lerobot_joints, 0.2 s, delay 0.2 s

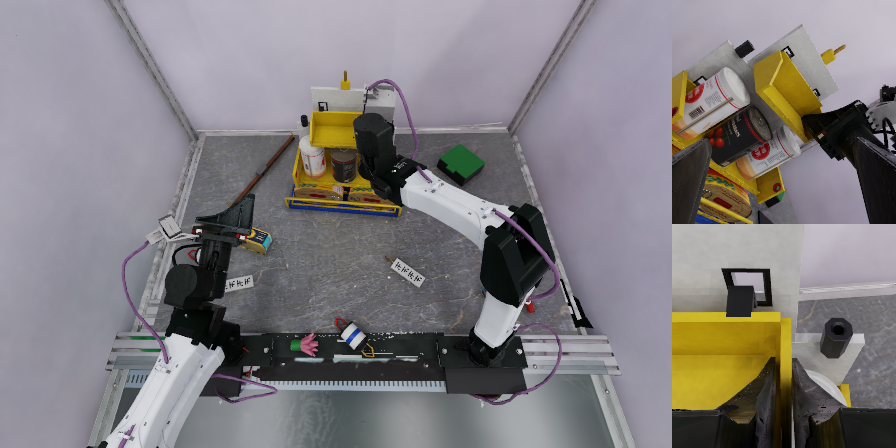R joints 40 106 87 6 45 9, 482 -56 281, 98 -10 -16, -10 -100 1, 5. L joints -15 19 12 24 -9 -57, 254 234 298, 96 -10 28, -29 -47 83, 81. Camera -108 16 857, 49 3 -87, 1 -100 -3
{"right_j1.pos": 39.8, "right_j2.pos": 105.5, "right_j3.pos": 86.6, "right_j4.pos": 6.4, "right_j5.pos": 44.6, "right_j6.pos": 8.5, "right_grip.pos": 6, "left_j1.pos": -15.5, "left_j2.pos": 19.0, "left_j3.pos": 11.7, "left_j4.pos": 23.9, "left_j5.pos": -8.7, "left_j6.pos": -57.2, "left_grip.pos": 96}

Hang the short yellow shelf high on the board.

{"right_j1.pos": 39.6, "right_j2.pos": 105.4, "right_j3.pos": 86.9, "right_j4.pos": 5.8, "right_j5.pos": 44.8, "right_j6.pos": 9.3, "right_grip.pos": 0, "left_j1.pos": -15.5, "left_j2.pos": 19.0, "left_j3.pos": 11.7, "left_j4.pos": 23.9, "left_j5.pos": -8.7, "left_j6.pos": -57.2, "left_grip.pos": 95}
